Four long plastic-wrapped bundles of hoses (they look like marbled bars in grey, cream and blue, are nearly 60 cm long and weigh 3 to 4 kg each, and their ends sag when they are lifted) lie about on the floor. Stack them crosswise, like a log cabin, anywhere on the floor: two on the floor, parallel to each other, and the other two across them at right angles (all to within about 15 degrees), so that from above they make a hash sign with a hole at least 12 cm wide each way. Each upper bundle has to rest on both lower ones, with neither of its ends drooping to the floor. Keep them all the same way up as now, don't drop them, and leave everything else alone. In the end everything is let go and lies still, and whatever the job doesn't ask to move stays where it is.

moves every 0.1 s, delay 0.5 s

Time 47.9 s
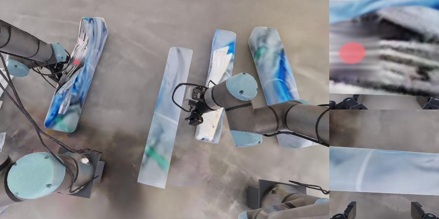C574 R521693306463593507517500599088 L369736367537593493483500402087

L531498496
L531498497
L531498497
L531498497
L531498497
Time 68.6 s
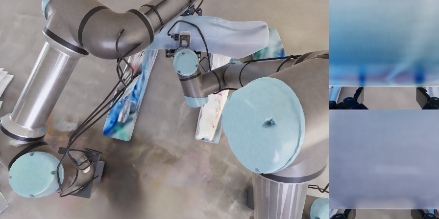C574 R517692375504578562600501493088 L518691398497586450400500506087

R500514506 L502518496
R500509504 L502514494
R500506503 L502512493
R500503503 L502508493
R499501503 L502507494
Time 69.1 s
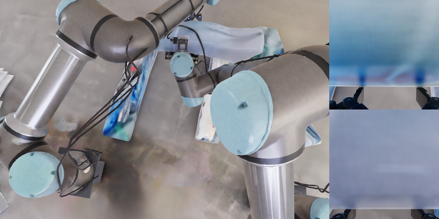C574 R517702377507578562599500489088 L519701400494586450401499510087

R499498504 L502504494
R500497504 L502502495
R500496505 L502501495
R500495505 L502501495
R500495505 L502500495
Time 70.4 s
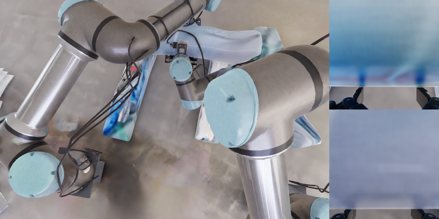C574 R517707377507578562599500489088 L519707399494587450401499510087

R500497504 L502500497
R499499503501500501500 L502502497
R499505501 L502505498
R499510499500500500500 L501509499500500499500
R499513497499500500500 L501512501
R499515496 L502514502
R498514492497500501500 L500515505504500499500
R497513488496500501500 L500514508506500499500
R496509482494500501500 L500512511509500499500
R497508476492500501500 L501505514511500499500
R497496475492500501500 L502493515511500499500
R497486476493500501500 L502483514511500499500
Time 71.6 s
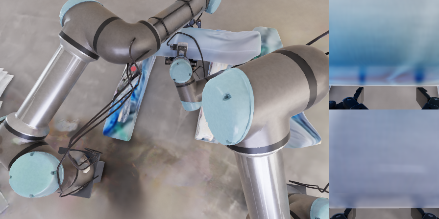C574 R517710376507579561599500489088 L519709399495587450401500510087

R497469482495500501500 L501466511508500499500
R498455487496500501500 L501453508506500499500
R499439492 L500437505503500499500
R500427495 L500425503
R500418497 L499416501
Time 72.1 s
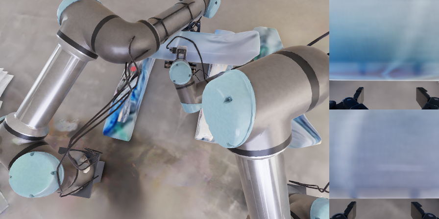C574 R516712371506582557599500489088 L520712402495591458401500510087

R500412498 L500409501
R501412498 L499409500
R502414498 L499411500
R511423496500496500500 L505421498500496500500
R521433493500493500500 L510431496500493500500
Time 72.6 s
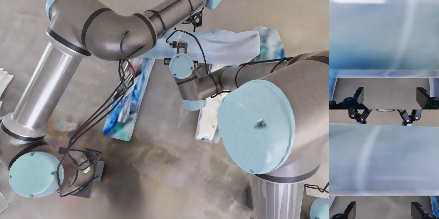C574 R515698367506584553599501489088 L520698405496593464401500510087

R541450488499486500500 L521448491500487500500
R558466483498481500500 L531462487500482500500
R578480478497475499500 L542476481500475500500
R593489475497470499500 L551485477500470500500
R607495473497465499500 L559492472500465499500
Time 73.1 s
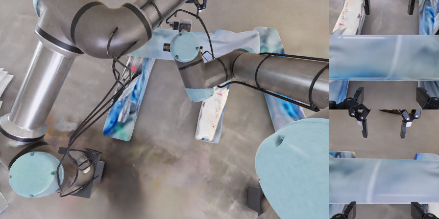C574 R516672367505585553599501490088 L520672405496593464400500509087

R616497472497462499500 L563496467500462499500
R622499473497460499500 L567497463500459499500
R625499473497458499500 L569497460499458499500
R625499476497458499500 L570498456499457499500
R625499478498457499500 L571498454499457499500
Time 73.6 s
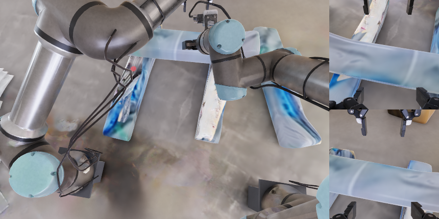C574 R532662363496586551600500507088 L529662401502593464400499492087

R624499481498457499500 L572498450499457499500
R624498484498457499500 L573498448499457499500
R623498486498457498500 L574498445499457499500
R621498488498458498500 L575498443499457499500
R618499490498458498500 L577498441499457499500
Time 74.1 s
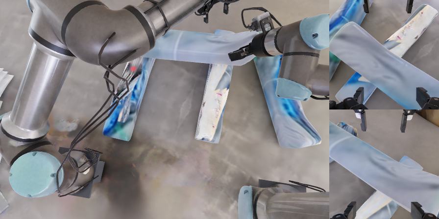C574 R572662356477589540586499551088 L551661390519593469414500449087

R616500491498458498500 L579499440499457499500
R612510493499458497500 L580508438500458499500
R608519494499458497500 L581517438500458499500
R599536496499460497500 L578534440500461499500
R592550497499463498500 L575549443500463499500
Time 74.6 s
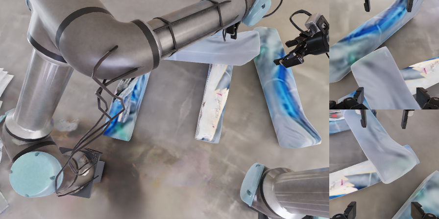C574 R609662352465590524555499583088 L574661375531593480445500416087

R578563498499468498500 L566564450499468499500
R566571498499473498500 L558571456499473499500
R548570498500480499500 L543570468500480499500
R534567499500486499500 L531566477500486499500
R521552499500491500500 L519552486500491500500
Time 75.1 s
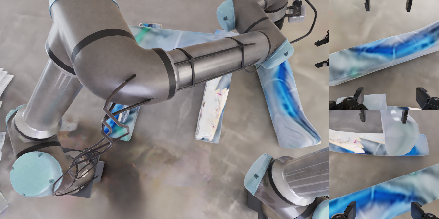C574 R642666352461592507515499599088 L599665357537593495486500401087

R512539499500495500500 L510539493500495500500
R506525499 L505524497
R503515499 L502514499
R502508500 L501508500
R501505499 L501504500
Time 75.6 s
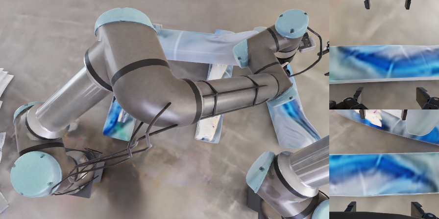C574 R659683352462593496490500599088 L614682346538592504511500401087

R501503499 L500503500
L500502500
hold
hold
hold
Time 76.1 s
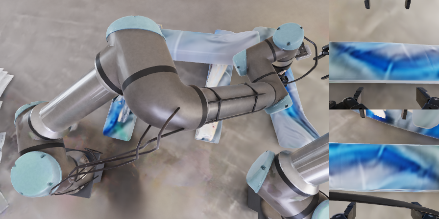C574 R662692352463593495485500599088 L617691344538592506516500401087

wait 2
R499503500 L501504500
R498507500 L501508500
R497518500 L503519500
R495529499 L505529500
R493543498 L507542499
R492553498 L508553499
R491563498 L508562499
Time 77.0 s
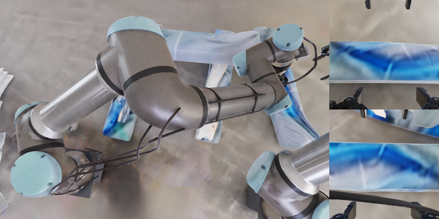C574 R662693351463593495485500599088 L617692344538592506516500401087

R491570498 L508569499
R493573498 L507572499
R494574499 L505573499
R495570499 L504568499
R496565500 L502563499
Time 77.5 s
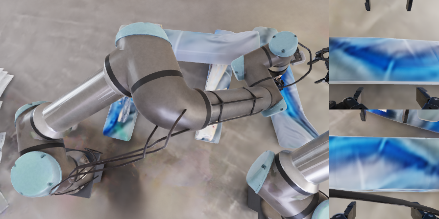C574 R661702351463593495485500599088 L618702344538592506516500401087

R496553500 L501552499
R496542500 L500541500
R493529500 L500529500
R490519500 L500519500
R486512499 L500511500
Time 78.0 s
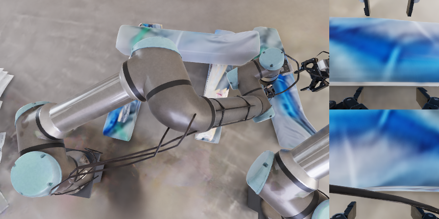C574 R659724350463593495485500599088 L620723344538592506516500401087

R483507499 L500506500
R481504498 L500503500
R479503498
R479501498
R479500499
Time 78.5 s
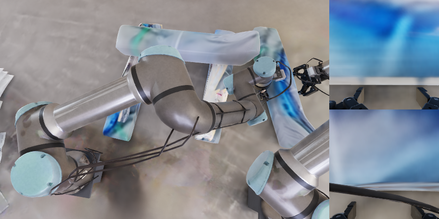C574 R658735350463593495485500599088 L620735344538592506516500401087

R480499499
R481499499
R481499499
R483499500 L500499500
R486499500
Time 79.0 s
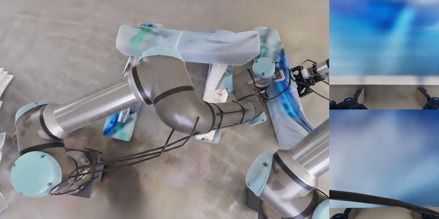C574 R653737349463593494485500599088 L620736344538592506516500401087

R488498501 L500498500
R490498501
R491498501 L501498500
R490498501 L501497500
R490499500 L502496500
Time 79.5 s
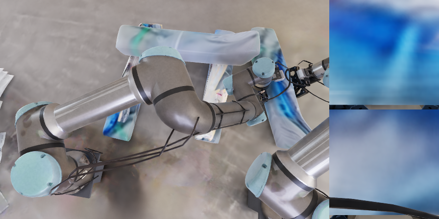C574 R648737348463593495485500599088 L620736344538592506516500401087

R490498500500500503500 L503494500500500497500
R490498500499500505500 L505492500501500494500
R491497500499500508500 L506489500501500491500
R491496500498500510500 L508485500502500489500
R492497500498500511500 L509483500502500487500
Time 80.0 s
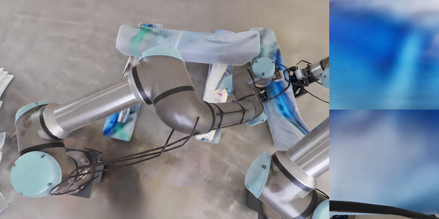C574 R647737348463593495485500599088 L620736344537593506516500401087

R493496500498500512500 L510480500502501487500
R494497500499500511500 L510480500502501488500
R494497500499500509500 L510481500502501490500
R494498500499500507500 L509483500501501492500
R495499500499500504500 L508485500501501494500
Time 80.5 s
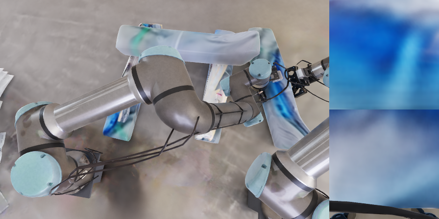C574 R646736348460592494485500599088 L620737344540591506516500401087

R495500500 L508486500501501495500
R495500500 L508487500501500496500
R495501500 L508487500501500497500
R495501500 L507487500
R495501500 L507487500
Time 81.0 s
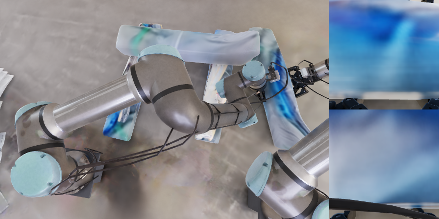C574 R645735348451587493485500599088 L620735344549587508516500401087

R495501500 L507487500
R495501500 L507488499
R495501500 L507488499
R495501500 L507488499
R495501500 L507488499
R495500500 L507488499
R495500500 L507488500
R495500500 L507488500
R495495500 L508482499
R494490500 L509477499500501497500
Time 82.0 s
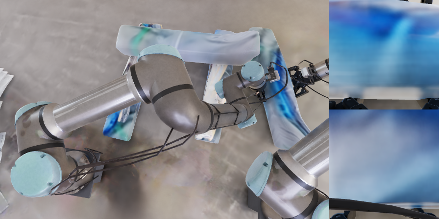C574 R645735348451587492485501599088 L621734344550586509516501401087

R493475498500500503500 L509461498500501496500
R492460497500500504500 L510446497500501495500
R492442496500500506500 L511427496501501493500
R493427496500500507500 L511413496501501492500
R493415495500500507500 L511401495501500492500
R493406494499500507500 L511394495501500492500
R493401495500500506500 L510389496501501493500
R493398496500501505500 L509388497501501495500
R492397495500506503500 L506387499501507496500
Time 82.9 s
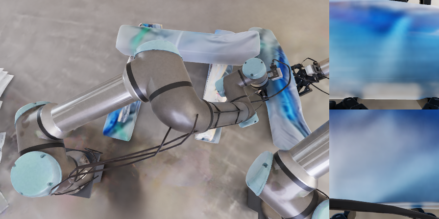C574 R645727347449585492485501599088 L620726343552585508515500401087

R491397494500511502500 L504386502501512497500
R481399489500523502500 L494388504501523497500
R471402484501532501500 L483390505501533498500
R452411476501543502500 L468398505501544497500
R435420471501551502500 L454406505501552496500
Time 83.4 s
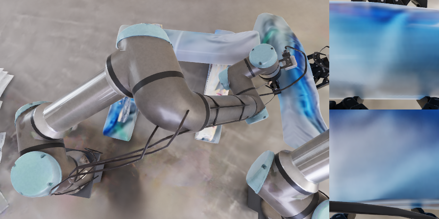C574 R645701346444582491486500599088 L621699342556582509515500401087

R417435467502556502500 L441423503500557496500
R404448464503559503500 L433438501500560496500
R396462464503559503500 L429456498499559497500
R391471465504557503500 L427469496499558498500
R391478469504554503500 L427479494499554498500
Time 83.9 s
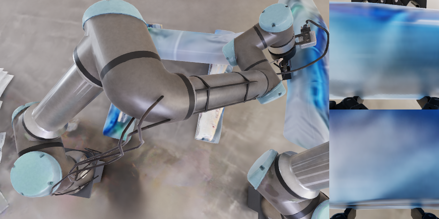C574 R641674342442582503506501600088 L618672343557582497495500400087

R391482471505550503500 L428486492500551499500
R394483475505546502500 L429491490500547499500
R396482478505543502500 L430493489500543499500
R397483481505541502500 L431495487500540499500
R397484483505539502500 L431497486500537500500
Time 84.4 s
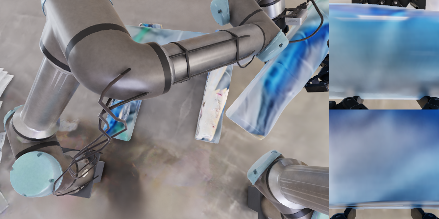C574 R614658329456581538566500575088 L596655345543582463435500424087

R500500500500500500500 L500500500500500500500
R500500500500500500500 L500500500500500500500
R501498501 L514500503500494499500
R501496502 L513500502500495499500
R502495503 L512500503500495499500
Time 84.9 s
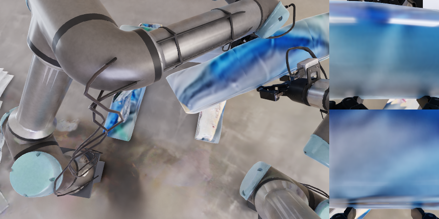C574 R586656321475581553591500542088 L574654342521583448407500463088

R506494505 L517499503499495499500
R511495506 L523499502499495499500
R511494507 L520498501499496499500
R509494506 L515498499
R506494506 L510498498
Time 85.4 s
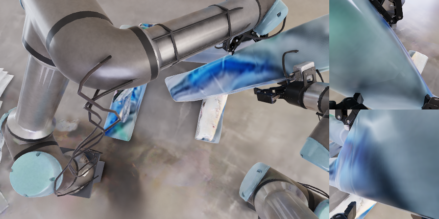C574 R586658319476582552591501541088 L569655342516583447404500471087

R503495504 L506499497
R501495504 L505499497
R501495504 L503499497
R500495503 L503499497
R500495503 L503499497
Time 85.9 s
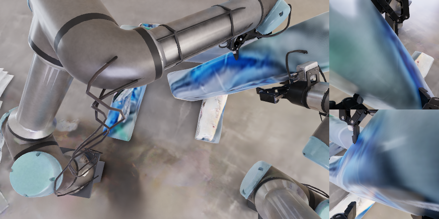C574 R588658320475582552591501541088 L573655344519583447406500467087

R500495503 L503499497
R501496503 L503499496
R501496504502500499500 L502500496
R501496504504500497500 L502499496
R501497505505500495500 L501499496
R500497505506500493500 L500498497500501501500
R498496505507500492500 L498497497500502502500
R497495506507501490500 L496495498500504502500
R495494506507501489500 L494494499499506503500
R495494506507501488500 L493494500499508503500
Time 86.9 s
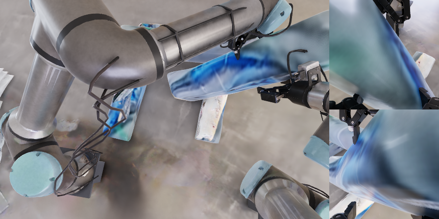C574 R588658320476581553591501541088 L574654344519583447406501467087

R493493506507501488500 L492494501499510502500
R493493506507501488500 L490494502499512502500
R492492506507501487500 L490494503500514501500
R492492506506501487500 L490495503501515500500
R492492506506501487500 L490495504501516499500
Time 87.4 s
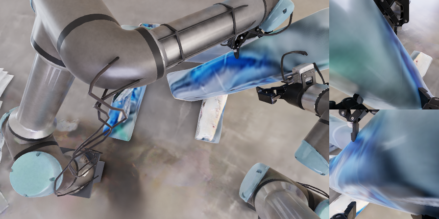C574 R588658321483580557591490540088 L572653344517583447405499469088

R492492506506501487500 L490496504502516498500
R492492506506500487500 L490496504502516498500
R492492506506500487500 L490496504502516497500
R492492506506500487500 L490497504503516497500
R493492506506501487500 L491498505503516495500
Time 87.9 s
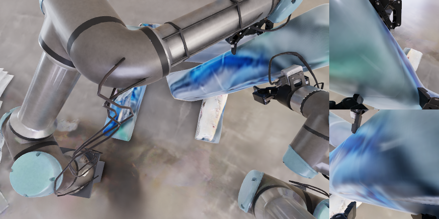C574 R587657322495578562590476537088 L569651346509584446402498481088

R493492506506501487500 L492499505503517494500
R495492506506501487500 L494500505503516492500
R495492507506501487500 L495501504502515490500
R497493507505501488500 L497501503502514489500
R499493506505501488500 L499502503501512488500
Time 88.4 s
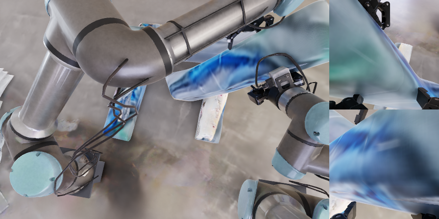C574 R585656323505575565586464535088 L566650348503585447400500495088

R500494506505502489500 L501503501501510488500
R501495506505502489500 L503504500500508487500
R502496505505503489500 L504505499499507487500
R503496505504503490500 L505505499499505487500
R503496505504503490500 L505505498499504487500
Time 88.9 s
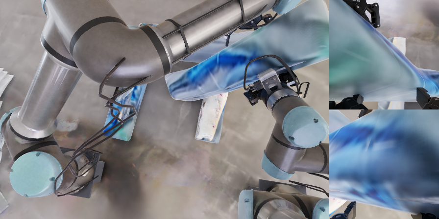C574 R584655324517571569581450532088 L564650350502587451401509513088

R503496504503503490500 L506505498498503487500
R503496504503503490500 L506505498498503487500
R504497504503504490500 L506505498498502487500
R504497504503504490500 L506505497498501487500
R504497504503504490500 L506505497497500487500
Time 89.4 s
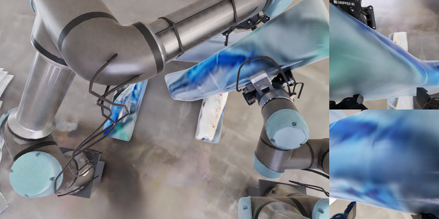C574 R585655325527566571575440527088 L565651352509587451405522521088

R503497504503505490500 L506504496497499487500
R503497503503505490500 L506504496496498487500
R503497503503505491500 L505504495495497487500
R502497503503505492500 L505504495495496487500
R502497504504505493500 L505503494495495487500
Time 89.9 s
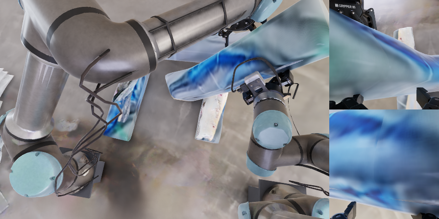C574 R586655325536561570569432523088 L567653352520584450409535523088

R502497504504505493500 L505503494495495488500
R502497504505505494500 L504502494495495490500
R501498504505504494500 L504502495495496491500
R501498503504503495500 L503501495496497493500
R500498503503502496500 L502500496497497494500
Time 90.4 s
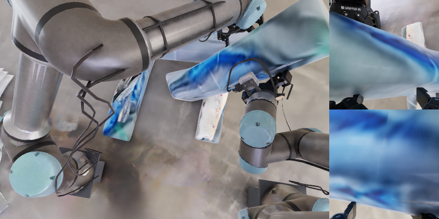C574 R588655325546555570563424518088 L568655352533579448414548519088

R499498502502501498500 L501500496498498496500
R499498502 L501499497
R498498502 L501499497
R498499502 L500499497
R498499502 L500499497
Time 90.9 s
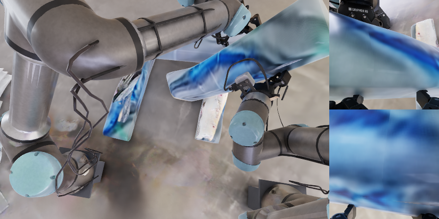C574 R589655326553550569559420512088 L569656351543573447419557513088

R498499502 L500499497
R498499502 L500499497
R498498502 L500499497
R498498501 L501499497
R499498501 L501499497
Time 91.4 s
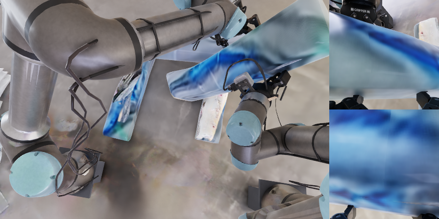C574 R589655326555548569557419511088 L570656351546571447420560511088

R499498501 L501499497
R499498501 L501499497
R499498501 L501499497
R498498501 L501499498
R498498502 L501499498498499500500
R498498502 L501499499497498500500
R499498502 L501499499496496500500
R499498502 L500500500495495501500
R499499501 L500501501495494502500
R499499501 L500504502496495504500
R499498501 L499506502497495505500
L500510501497497507500
L500513500498499509500
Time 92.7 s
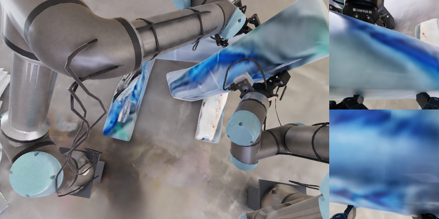C574 R589655326555548569557419511088 L570655350547570447420560508087

L501516499498500511500
L501518498498501513500
L502519497497501513500
L502520497497502514500
L503520497497502514500
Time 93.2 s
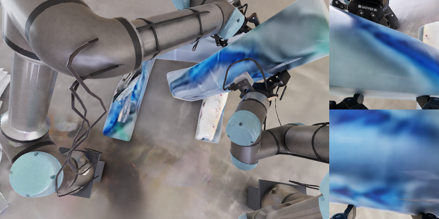C574 R589655327554548569557419511088 L570656351547570447418557502087

L503521497497502514500
L503521497497502514500
L503521497497502514500
L502520497496502514500
L502519497496502513500
